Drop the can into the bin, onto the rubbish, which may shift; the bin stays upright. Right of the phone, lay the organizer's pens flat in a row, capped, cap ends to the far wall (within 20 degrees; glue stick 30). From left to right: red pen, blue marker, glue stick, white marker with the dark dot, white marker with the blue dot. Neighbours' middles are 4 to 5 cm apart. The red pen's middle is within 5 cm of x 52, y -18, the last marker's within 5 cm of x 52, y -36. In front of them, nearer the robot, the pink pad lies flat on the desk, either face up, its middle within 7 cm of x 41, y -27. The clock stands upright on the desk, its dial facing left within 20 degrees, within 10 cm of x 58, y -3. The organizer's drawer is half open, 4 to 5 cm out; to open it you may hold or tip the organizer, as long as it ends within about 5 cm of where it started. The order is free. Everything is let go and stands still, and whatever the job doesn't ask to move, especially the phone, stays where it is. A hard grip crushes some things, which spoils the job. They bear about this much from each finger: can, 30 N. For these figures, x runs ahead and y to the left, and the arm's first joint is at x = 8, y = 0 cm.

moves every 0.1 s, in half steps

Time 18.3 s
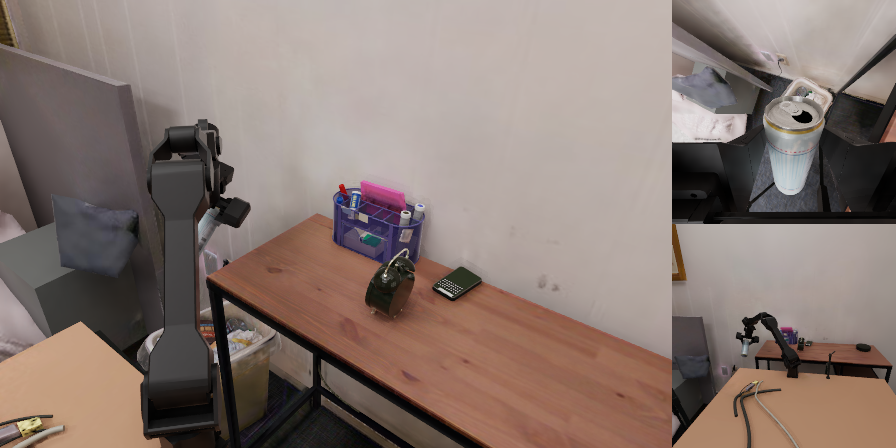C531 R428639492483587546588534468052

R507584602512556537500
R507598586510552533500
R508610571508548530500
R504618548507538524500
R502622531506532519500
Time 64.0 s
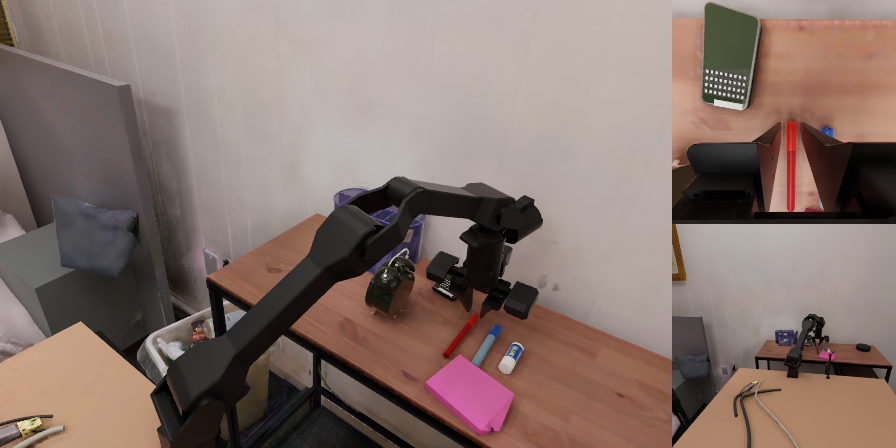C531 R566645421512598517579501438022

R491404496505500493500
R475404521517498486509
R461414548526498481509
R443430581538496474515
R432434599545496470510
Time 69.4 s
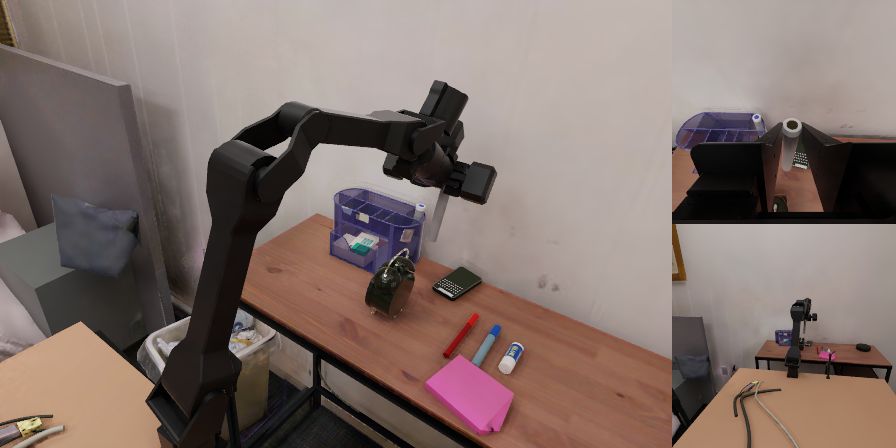C531 R553594445545561565582501442019

R563540381474500515500
R563538384477502516500
R563540384477502516500
R562540382477500516500
R562540382475500517500
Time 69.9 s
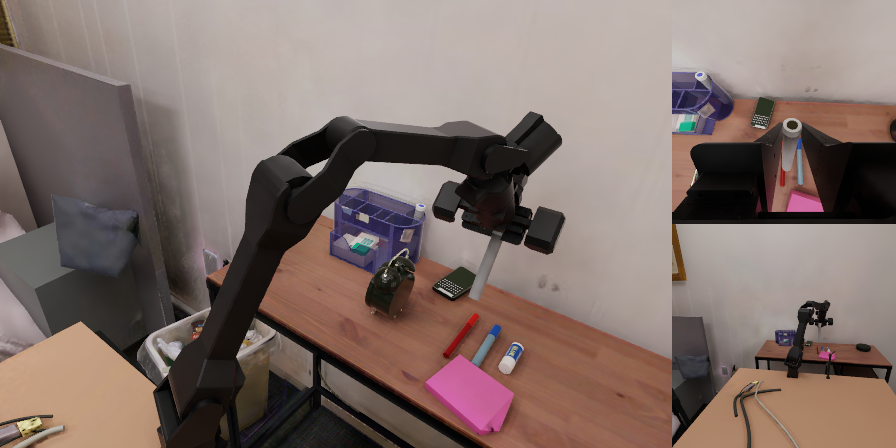C531 R569604416536579550581501441019

R563538381476500514500
R564548390477500513500
R563558397480500514500
R551564427486502512500
R538562453493500508500
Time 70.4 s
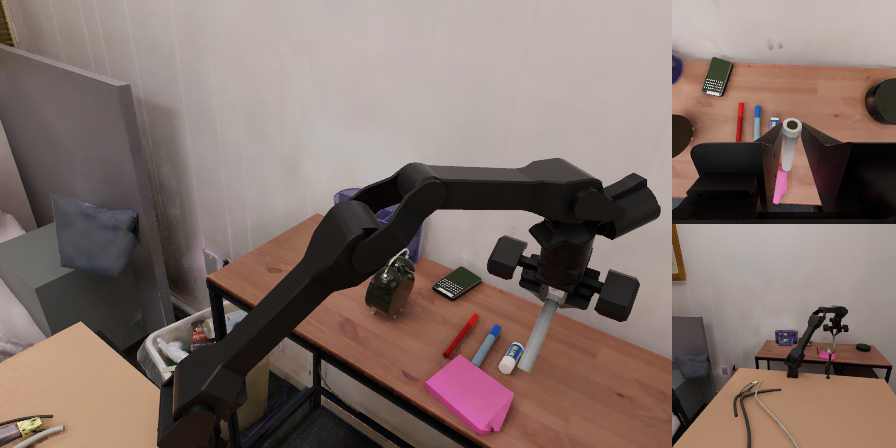C531 R584617392526589537580501441019

R523542480
R513524490
R505508497
hold
hold
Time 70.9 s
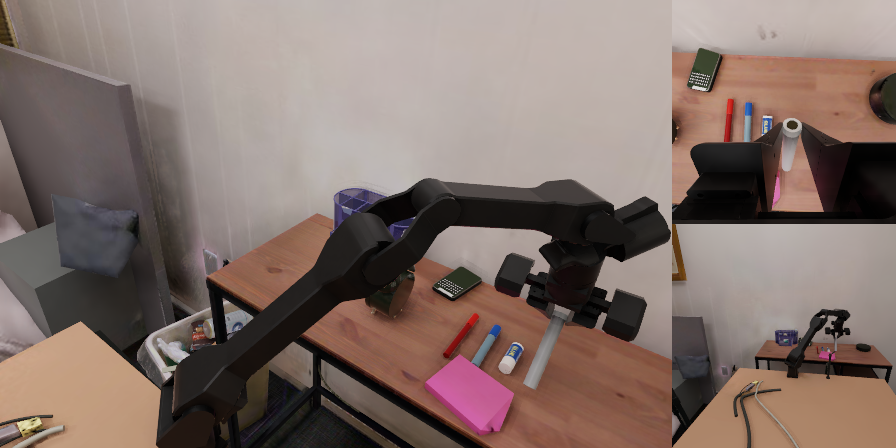C531 R586622390525590536581501441019

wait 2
R500512500
R501524502
R506542510498500501500
R512552516
R518556524
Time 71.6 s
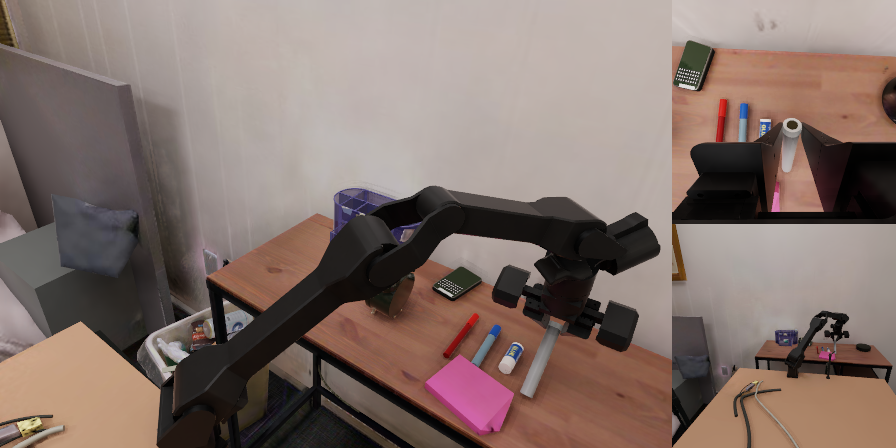C531 R587630393525590536581501442019

R520556528
R519560526
R517562522
R512558514
R509550508
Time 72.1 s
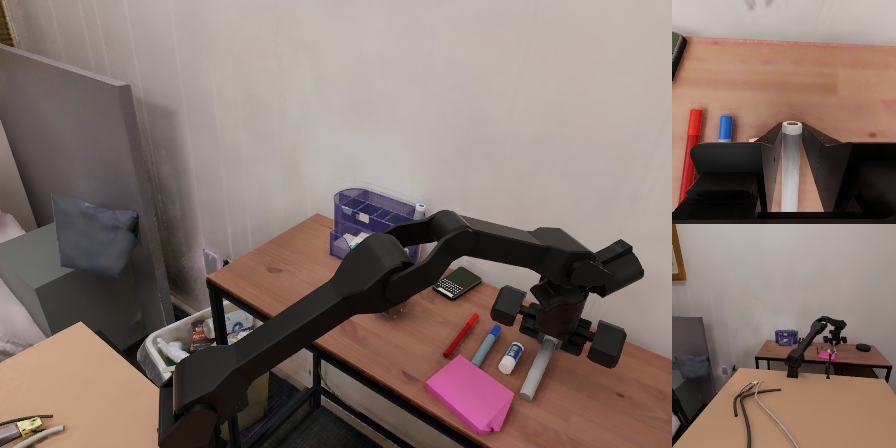C531 R591645398525590536581501442019

R504538502
R501526502
R500512500500500500515
R499504498501500502515
R499502498501500502508
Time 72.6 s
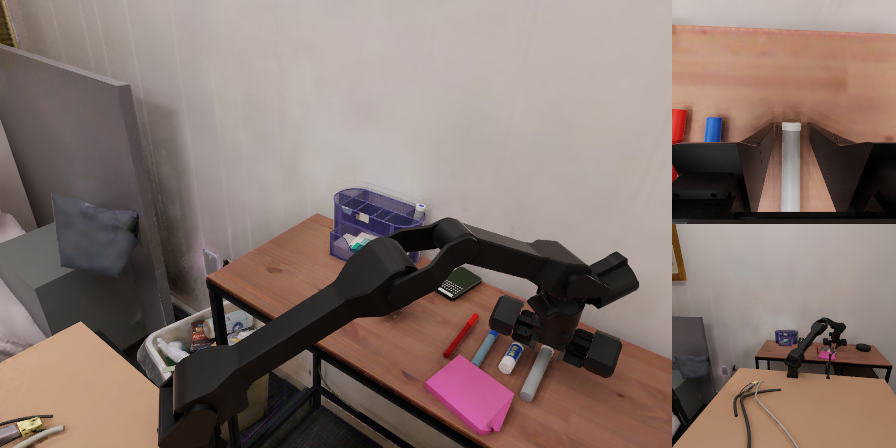C531 R591649398524590536581501442035

hold
hold
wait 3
R499488498
R497474495501500497500
R485446506503500494500
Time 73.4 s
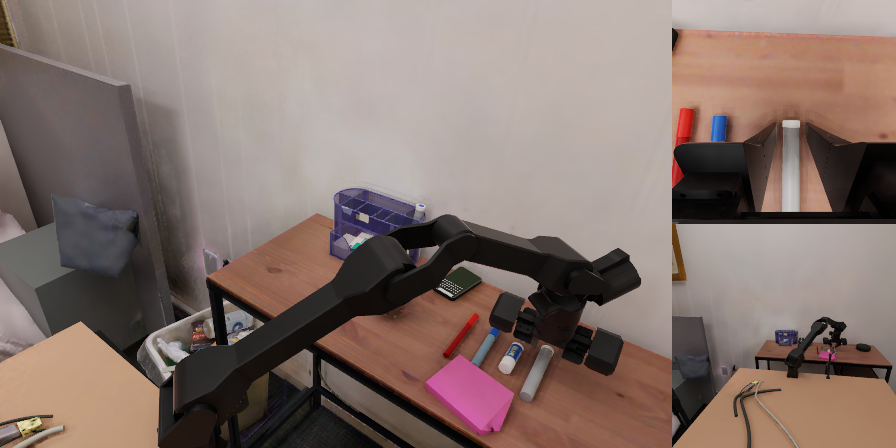C531 R590646398525590537581501442032

R473422522507500489500
R456424560515502487507
R443432590520504486507
R436440606522504485508
R435440608523502484500
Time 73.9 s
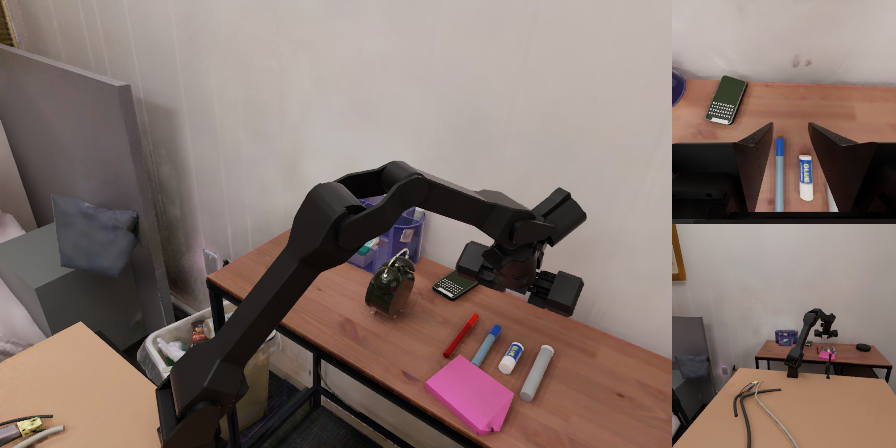C531 R578628416536580548580500440042

R434448609525502483506
R431454613523502484500
R434466609523500484500
R436470606523500484500
R438478602522498485500
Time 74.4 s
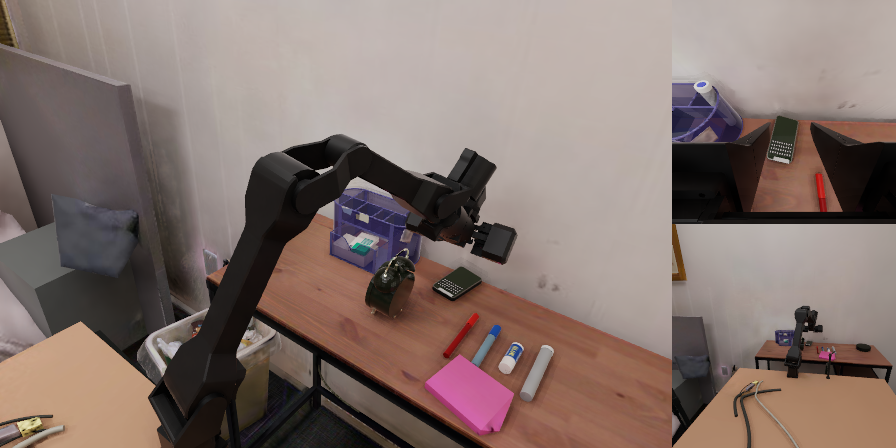C531 R561619444546563563580501440046

R438482602522498485500
R439488599522498485500
R439490599522498485500
R448494587518498487500
R457498573516498491500
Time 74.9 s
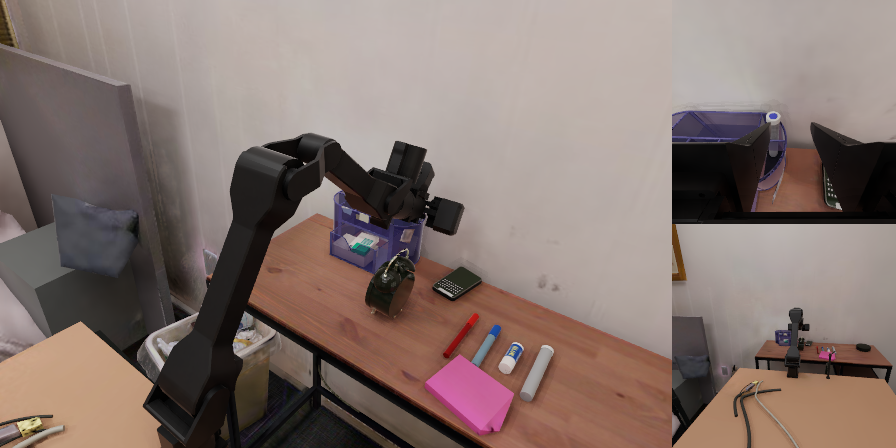C531 R546616467551545573582501442046

R473500545509500495500
R486500524505500497500
R497498506
hold
hold
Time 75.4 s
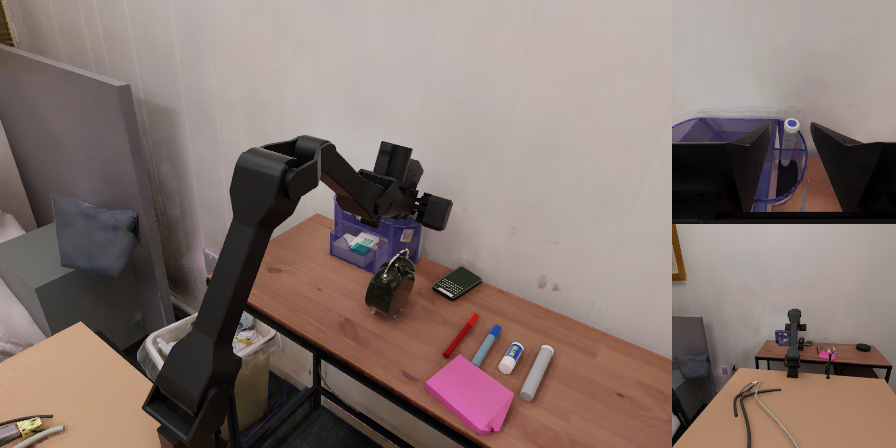C531 R544616472552542575582501443046

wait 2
R506508503500500500496
R512516509
R515520514500502500495
R515518519
R511514515500500500495
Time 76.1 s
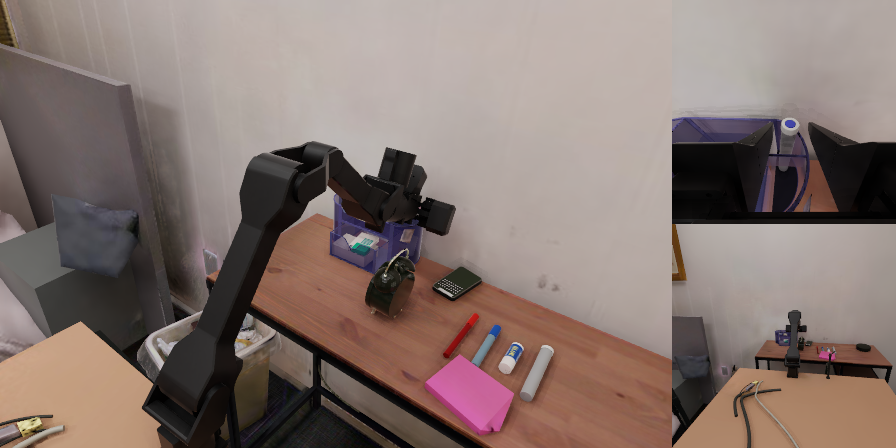C531 R547620474552542574581501442038

R508508509500500500495
R503502505500500500495
R499502503500500500495
R499498503502500499495
R500500500500500500495
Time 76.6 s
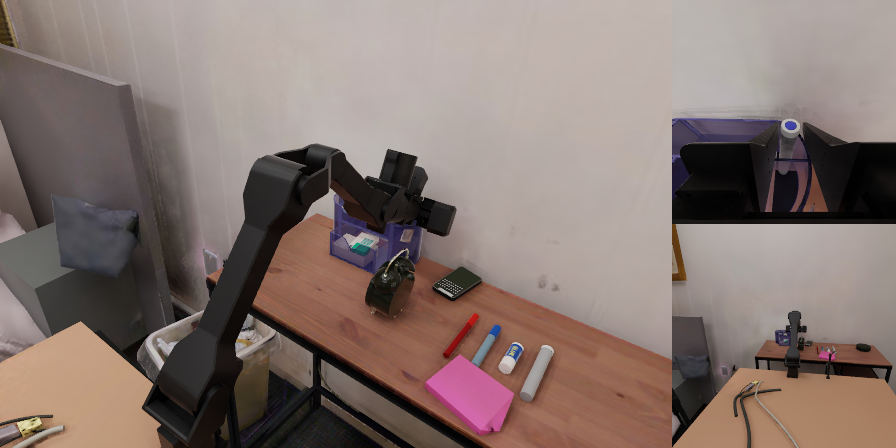C531 R547621475552542574581501442026

R500500500500500500495
R500502500500500500495
R500500500500500500495
R500500500500500500495
R500498500500500500495
